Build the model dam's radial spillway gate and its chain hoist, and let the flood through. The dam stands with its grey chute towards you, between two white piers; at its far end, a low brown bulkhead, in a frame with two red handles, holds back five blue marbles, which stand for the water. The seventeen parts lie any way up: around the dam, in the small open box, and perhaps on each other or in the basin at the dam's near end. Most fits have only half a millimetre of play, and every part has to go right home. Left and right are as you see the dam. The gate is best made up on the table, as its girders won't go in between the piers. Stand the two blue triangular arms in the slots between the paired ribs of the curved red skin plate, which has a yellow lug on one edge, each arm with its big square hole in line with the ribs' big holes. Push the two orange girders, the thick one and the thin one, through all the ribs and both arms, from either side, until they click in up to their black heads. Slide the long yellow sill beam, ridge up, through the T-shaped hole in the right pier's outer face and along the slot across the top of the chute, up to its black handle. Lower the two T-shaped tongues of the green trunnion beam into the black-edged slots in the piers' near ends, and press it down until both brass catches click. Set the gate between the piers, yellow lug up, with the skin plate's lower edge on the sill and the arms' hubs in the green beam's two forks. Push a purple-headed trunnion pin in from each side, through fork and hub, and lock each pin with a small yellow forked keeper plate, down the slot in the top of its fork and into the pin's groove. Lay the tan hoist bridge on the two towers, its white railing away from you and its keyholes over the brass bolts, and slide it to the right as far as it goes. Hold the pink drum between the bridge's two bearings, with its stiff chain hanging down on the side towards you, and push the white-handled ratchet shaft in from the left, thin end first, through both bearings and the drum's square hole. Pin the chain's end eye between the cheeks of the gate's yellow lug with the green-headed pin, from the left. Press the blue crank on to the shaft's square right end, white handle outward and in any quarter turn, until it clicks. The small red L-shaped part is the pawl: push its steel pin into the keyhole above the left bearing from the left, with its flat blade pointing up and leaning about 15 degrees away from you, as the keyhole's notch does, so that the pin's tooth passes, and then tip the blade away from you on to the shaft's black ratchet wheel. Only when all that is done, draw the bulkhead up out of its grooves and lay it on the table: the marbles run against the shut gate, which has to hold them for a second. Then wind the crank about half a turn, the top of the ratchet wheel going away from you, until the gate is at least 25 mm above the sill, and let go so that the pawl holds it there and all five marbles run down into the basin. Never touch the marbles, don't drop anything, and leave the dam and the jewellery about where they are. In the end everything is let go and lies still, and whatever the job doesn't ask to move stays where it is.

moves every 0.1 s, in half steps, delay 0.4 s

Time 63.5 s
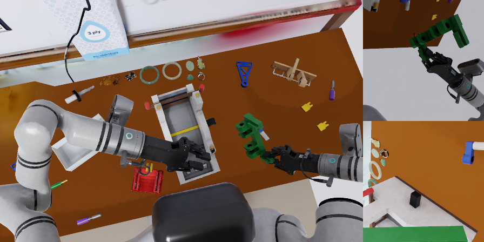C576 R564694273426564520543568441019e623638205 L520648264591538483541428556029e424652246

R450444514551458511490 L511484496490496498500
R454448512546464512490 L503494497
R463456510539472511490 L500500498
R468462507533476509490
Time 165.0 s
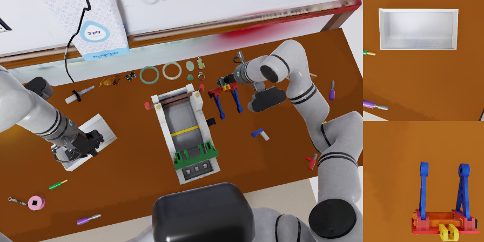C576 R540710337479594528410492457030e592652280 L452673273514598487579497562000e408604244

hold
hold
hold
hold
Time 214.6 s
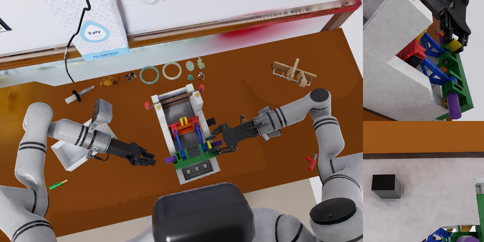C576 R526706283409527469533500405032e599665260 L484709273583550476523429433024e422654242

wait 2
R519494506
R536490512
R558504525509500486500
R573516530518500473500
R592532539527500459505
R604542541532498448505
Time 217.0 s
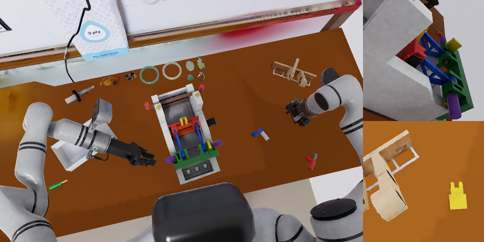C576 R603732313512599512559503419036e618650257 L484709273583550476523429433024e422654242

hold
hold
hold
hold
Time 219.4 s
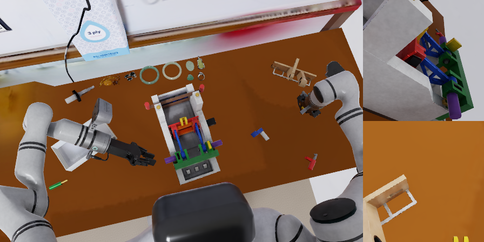C576 R617739322522596515560498420023e615650261 L484709273583550476523429433024e422654242

R500486500
R500472500
R479454502498500508490
R459446501495500515490
R436444502491500521490
R422442499490502525490
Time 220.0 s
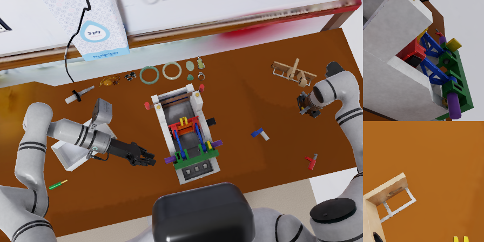C576 R616737322522597514560498420023e615650262 L484709273583550476523429433024e422654242

R411442495489502530490
R408442492487504532490
R406444488485504531490
R405444487487504532490
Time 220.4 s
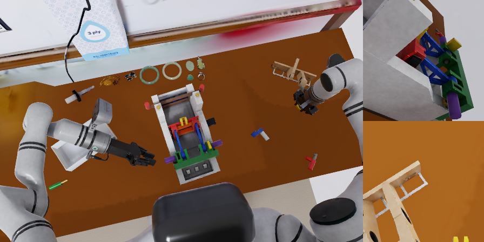C576 R606728321510599508559501419023e616646265 L484709273583550476523429433024e422654242

R403448483486504534490
R402450478484504533490
R400454472482504535490
R398456471484504535490e473520510
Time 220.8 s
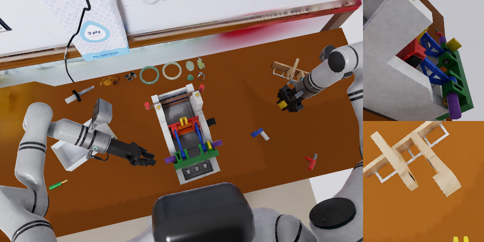C576 R588718319490599499557505418023e614643270 L484709273583550476523429433024e422654242

R399460465484506535490e474528505
R398464461482504535490
R399468455482504535490
R400470453482504535490
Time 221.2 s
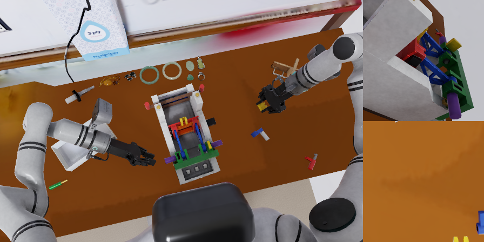C576 R566707313463592488551509414023e609643274 L484709273583550476523429433024e422654242

R403476448480504536490
R403478448480506536490
R404482444480506535490
R407486440480506535490
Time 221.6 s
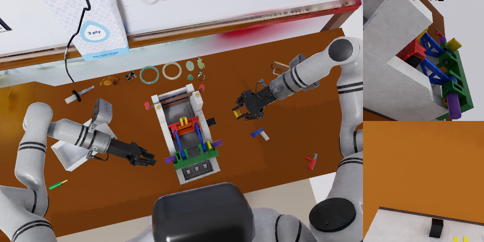C576 R545700305441578479545510411023e605650273 L484709273583550476523429433024e422654242

R415490440481506533490
R421494442481506531490
R430498446484506527490
R439502450487504524490
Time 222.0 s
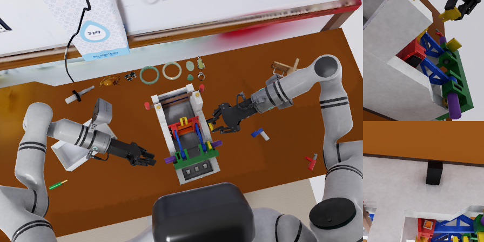C576 R525696294423557471539507408023e599660267 L484709273583550476523429433024e422654242

R454504457490504518490
R463506463491504514490
R478514479494502509490
R490520492
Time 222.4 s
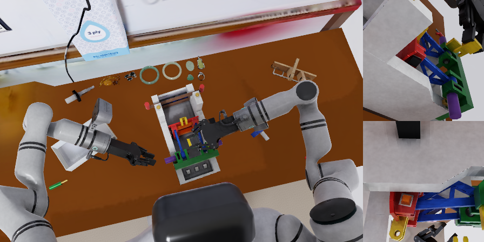C576 R510695282412536469535503406023e592670257 L484709273583550476523429433024e422654242

R498512500
Re509498498
hold
R503500505
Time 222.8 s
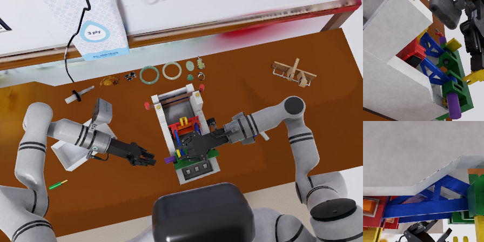C576 R504698276409527468533500406023e588674251 L484709273583550476523429433024e422654242

hold
hold
R502502502
R502504502502500498490
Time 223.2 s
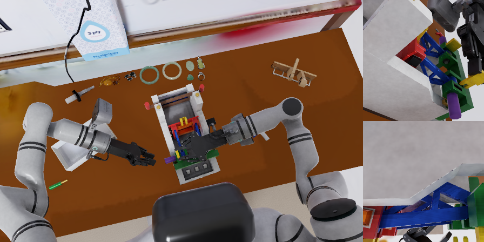C576 R503699275409526468533500406023e588674250 L484709273583550476523429433024e422654242

R502506500
R502510500
R500510500
R500510500e516494501
R498510498e518494502
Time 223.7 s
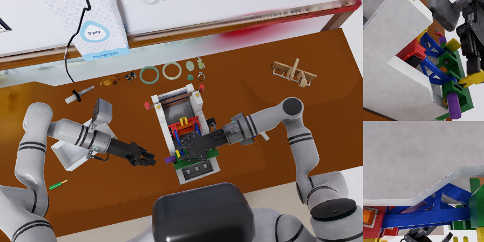C576 R503699276409527468533501406023e589674250 L484709273583550476523429433024e422654242

R502510502
R502508500
R500508500
R500512502
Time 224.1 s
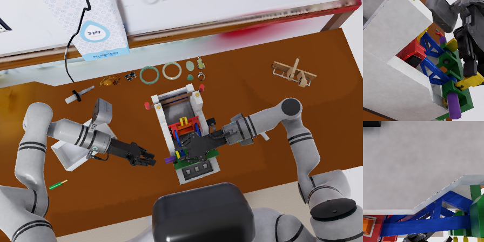C576 R503700275409527468533501406023e590673251 L484709273583550476523429433024e422654242

R500514502
R500512502
R500508502
R500506502e510496500
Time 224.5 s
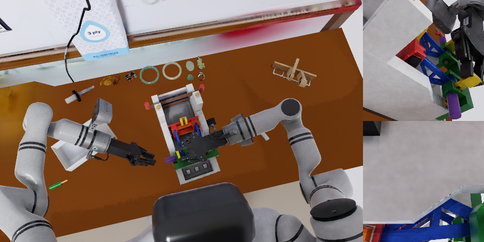C576 R504702275409527468533501406023e591673251 L484709273583550476523429433024e422654242

R500504502e510496500
hold
hold
hold
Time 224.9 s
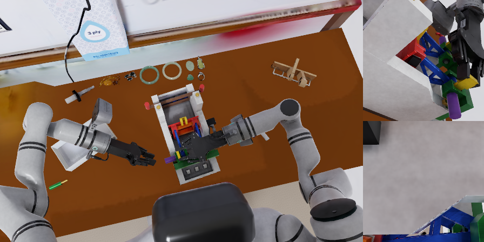C576 R504703275409527468533501406023e590673251 L484709273583550476523429433024e422654242

R500504502
R500506500
R500508500
R500508502
R500508502
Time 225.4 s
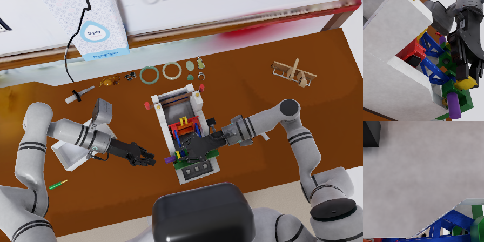C576 R504704275409527468533501406023e591673252 L484709273583550476523429433024e422654242

R500510500
R500508500
R500506502
R500504502
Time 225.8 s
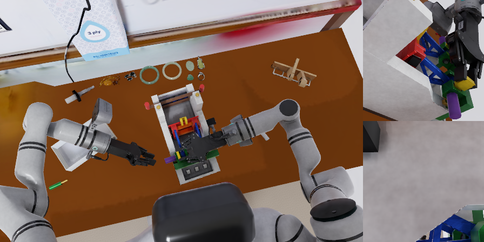C576 R504704275409527468533501406023e591673252 L484709273583550476523429433024e422654242

R500504502
R500504500
R500504500
hold
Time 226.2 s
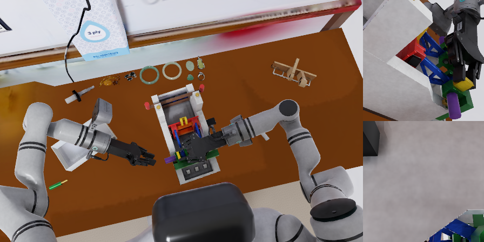C576 R504705275409527468533501406023e591673252 L484709273583550476523429433024e422654242

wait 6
R500504502500500500514
R500504502500500500509
R500502500500500498507
R501498494
R501498496
hold
hold
hold
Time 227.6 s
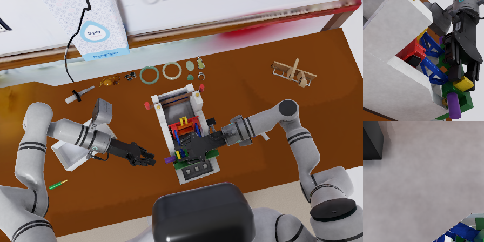C576 R503706276409528469533501405032e591673252 L484709273583550476523429433024e422654242

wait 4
R513496505
R528492510
R535490520500506498500
R534486524499508496500
R539480537500518492500
R542474550501526488500
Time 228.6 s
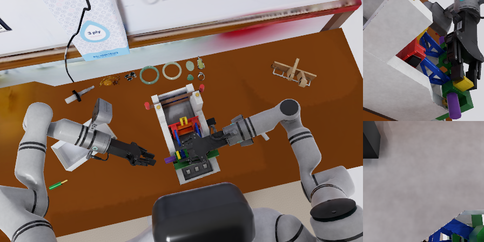C576 R505705276409527468533500406032e592672252 L484709273583550476523429433024e422654242

R560470571500542484500
R576464584498552479500
R589470587499560477500
R592472586499562477500
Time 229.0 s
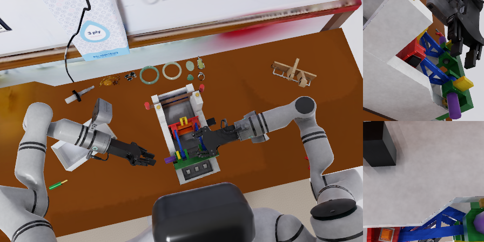C576 R513701282408531476524498403032e598670250 L484709273583550476523429433024e422654242

R593480580500564480500
R594482576502564482500
R597488569503566486500
R598490567505566489500
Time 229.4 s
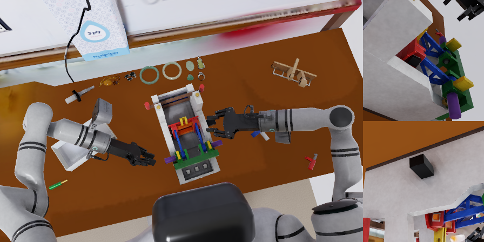C576 R528693299411544511485494401032e607667239 L484709273583550476523429433024e422654242

R597496560506566493500
R598498558510566494500
R599504551511568496500
R598506546513566499500
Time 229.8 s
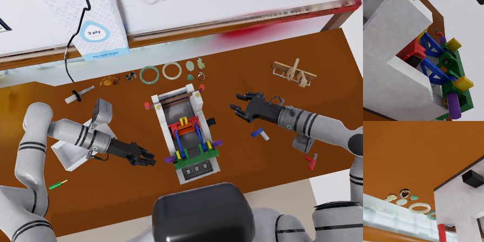C576 R547690314431553549441498419032e609666225 L484709273583550476523429433024e422654242

R598512540516566501500
R599516536520566504500e382518458
R589520526517558506500e429498460
R582522516516548501500
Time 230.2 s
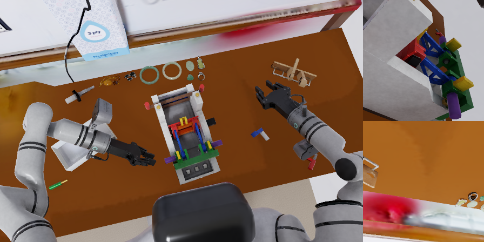C576 R568690325465552578410505456032e597671214 L484709273583550476523429433024e422654242

R569518511515540499500
R557518509513532497500
R548514506511524494500
R538514502509520496500
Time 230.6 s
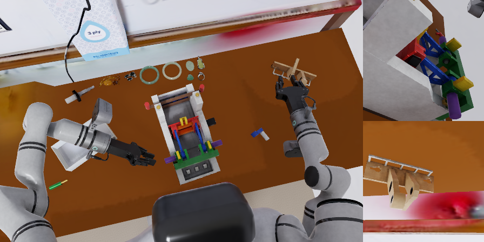C576 R586693332501540591400504499032e578674207 L484709273583550476523429433024e422654242

R530512503509516496500
R526512504507512495500
R520510502505510495500
R514508501505508497500
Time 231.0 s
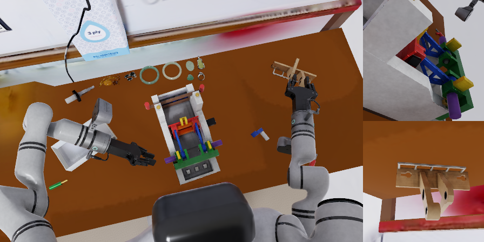C576 R598697334522532592403501523032e577673205 L484709273583550476523429433024e422654242

R512506501503506497500
R512506501503506497500
R504504501
hold
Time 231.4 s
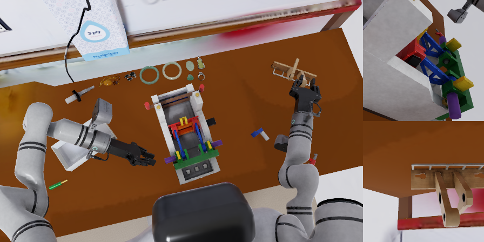C576 R603699334531527591405499532032e577674206 L484709273583550476523429433024e422654242

hold
hold
hold
hold
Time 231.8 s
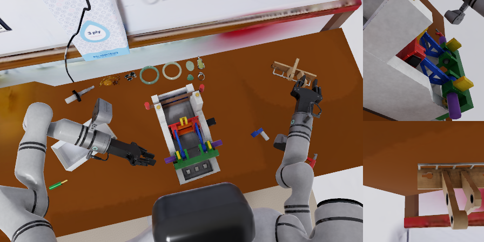C576 R605700334534525591407500536032e577674207 L484709273583550476523429433024e422654242

hold
R500498482497498503500
R498496463494498507500
R503516449492498507500
R499538447490498506500e523472460
R502544482496500501500e504494493
R509540516500502490500
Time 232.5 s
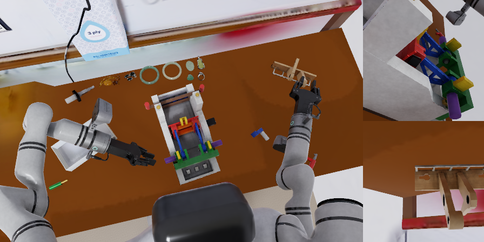C576 R604700332533527591406499535032e578673205 L484709273583550476523429433024e422654242

R500532537506502493500
R493524541507500495500e503522544
R501514543504498493500e527516545
R507510544502498492500
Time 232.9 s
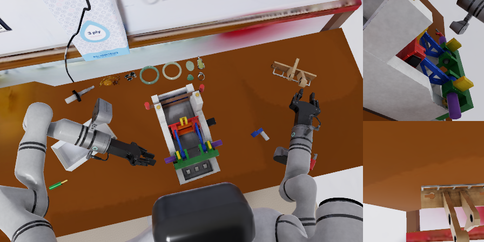C576 R605707326533531589406498535032e580670201 L484709273583550476523429433024e422654242

R510506537
R508504530
R507502516500500498468e535500520
R505500505500500500468e531496509
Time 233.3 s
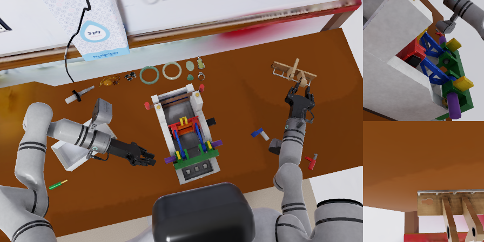C576 R605713334534527590407499536032e579674209 L484709273583550476523429433024e422654242

R506498501500500498481
R504498499500500500483
R502498500500500500483
R502500500500500500483
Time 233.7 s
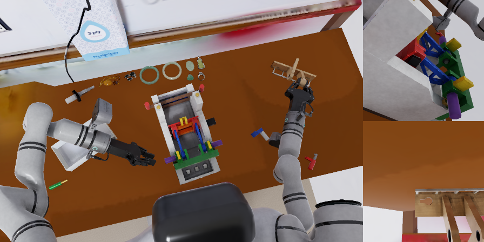C576 R606714339534526590406500535019e583676214 L484709273583550476523429433024e422654242

hold
hold
hold
hold
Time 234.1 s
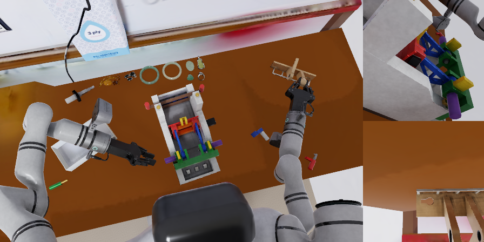C576 R606714339534526590406500535018e584675214 L484709273583550476523429433024e422654242

R500482500
R500464500
R481442492502488500490
R462432486502478498490e573464467
R446424476502462492490e601442459
R439418470501450486490
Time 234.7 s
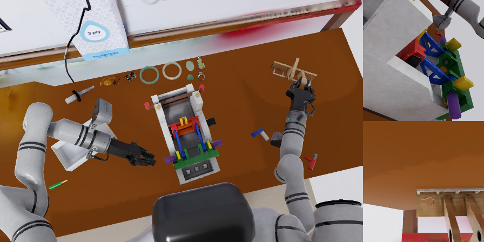C576 R606712338534527590406502535018e586675213 L484709273583550476523429433024e422654242

R437426468503444484490
R435436471503442484490
R441446471508444483490
R441450473512444484490e470508477
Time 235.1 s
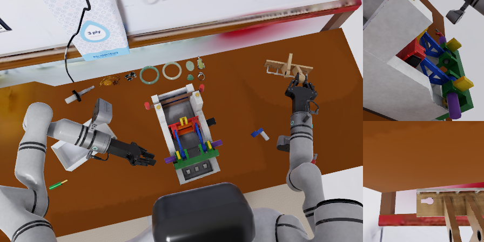C576 R597697335516525596401504515018e597667207 L484709273583550476523429433024e422654242

R441464471513446488490e483516504
R436454474516444491490
R436452476522444493490
R436454476525444491490
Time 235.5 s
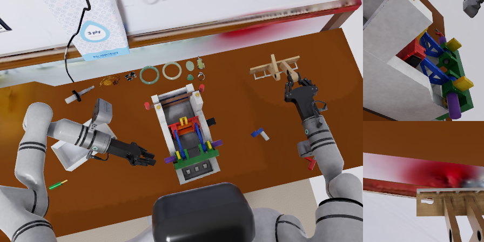C576 R585684330478520595405517475018e606658200 L484709273583550476523429433024e422654242

R438454476526446492490
R434454473529446488490
R431454470532446487490
R429454468534446485490
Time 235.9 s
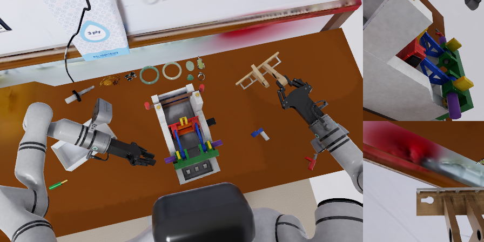C576 R573677324444513582424531443018e608660206 L484709273583550476523429433024e422654242

R426456465538448478490
R422460464539452472490
R424468465537458463490
R426474465537464455490
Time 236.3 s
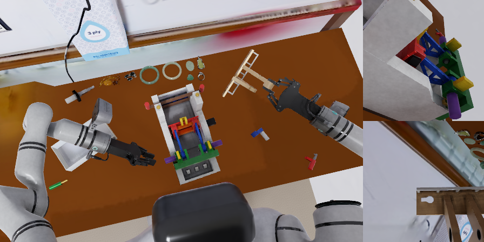C576 R560670318418506556454552428018e615660220 L484709273583550476523429433024e422654242

R437482470535472454490
R444488473530478455490e524460540
R451492479526482455490
R455490482528482455490
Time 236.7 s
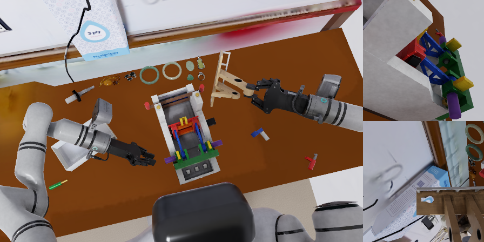C576 R545663311406517530493577436018e620656234 L484709273583550476523429433024e422654242

R459494483529482453490
R457496482527482451490
R456498484528480447490
R456496484531478445490
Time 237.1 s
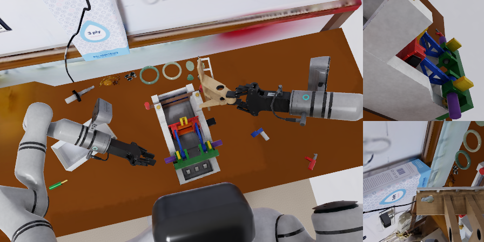C576 R534662305412543521529584454018e625645244 L484709273583550476523429433024e422654242

R460496487530476449490
R461496489527476453490
R459496489523474454490
R456494488523470454490
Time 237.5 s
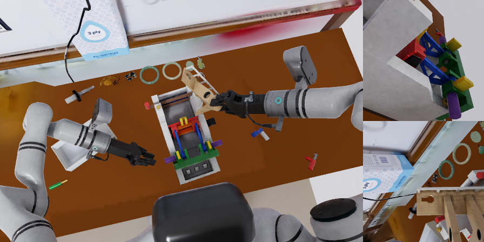C576 R525663300430569520563572472018e625626261 L484709273583550476523429433024e422654242

R450498485520470455490
R447506480518466455490
R447510478513466460490
R452514477510468463490
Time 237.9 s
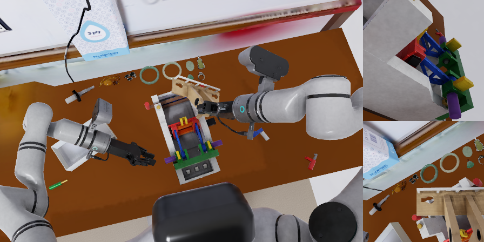C576 R519664297456587522588546494018e606606283 L484709273583550476523429433024e422654242

R461518481507472469490
R467518482504476474490
R480522489501486484490
R489524494502492492490
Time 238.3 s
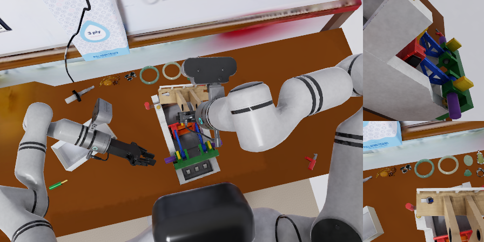C576 R510666294479595525597516518018e576596292 L484709273583550476523429433024e422654242

R496516499
R496506501
hold
hold
